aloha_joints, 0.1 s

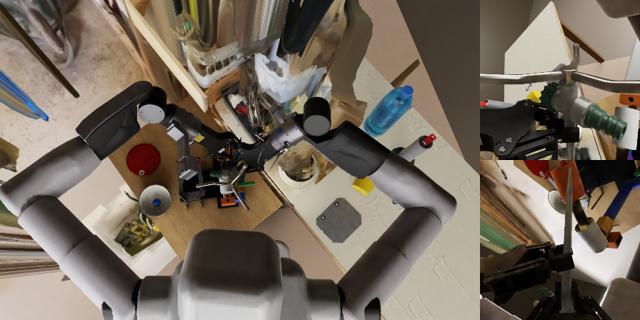R joints 80 45 -73 -101 -148 15 -74, 320 17 277, -30 70 -64, -47 -70 -54, 12. L joints -98 48 103 -95 -30 -40 -56, 364 17 253, -22 -73 -64, -34 67 -66, 30. Camera 46 10 1223, 30 -1 -95, 3 -100 1
[-1.716, 0.844, 1.790, -1.650, -0.531, -0.699, -0.984, 0.43, 1.398, 0.792, -1.281, -1.766, -2.580, 0.263, -1.283, 0.17]

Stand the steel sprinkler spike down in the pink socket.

[-1.708, 0.834, 1.794, -1.647, -0.531, -0.701, -0.985, 0.00, 1.398, 0.792, -1.281, -1.766, -2.580, 0.263, -1.282, 0.00]
